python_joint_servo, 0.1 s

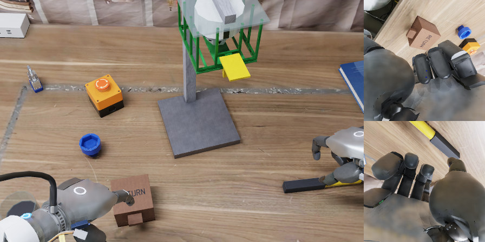R joints -70 -66 -3 -111 -30 12 22, 489 -261 95, 8 17 -98, -99 -11 -10, 40, tips -52 -134 240, -50 -186 240, -11 -127 172, 11 -127 167, 23 -134 139. L joints 103 44 -12 -153 52 6 -39, 301 156 142, 1 -1 -100, 100 -9 1, 92, tips -87 113 216, -89 226 215, -32 148 127, -13 150 125, 2 166 111. Camera -5 -6 892, 60 6 -80, 7 -100 -2
right.servo_j([-1.215, -1.148, -0.054, -1.929, -0.515, 0.215, 0.376])
right.gripper.move(0.040)
right.move_thumb(-0.052, -0.134, 0.240)
right.move_index(-0.050, -0.186, 0.240)
right.move_middle(-0.011, -0.127, 0.172)
right.move_ring(0.011, -0.127, 0.167)
right.move_little(0.023, -0.134, 0.139)
left.servo_j([1.791, 0.770, -0.207, -2.668, 0.909, 0.104, -0.681])
left.gripper.move(0.092)
left.move_thumb(-0.087, 0.113, 0.216)
left.move_index(-0.089, 0.226, 0.215)
left.move_middle(-0.032, 0.148, 0.127)
left.move_ring(-0.013, 0.150, 0.125)
left.move_little(0.002, 0.166, 0.111)

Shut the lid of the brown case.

finish()
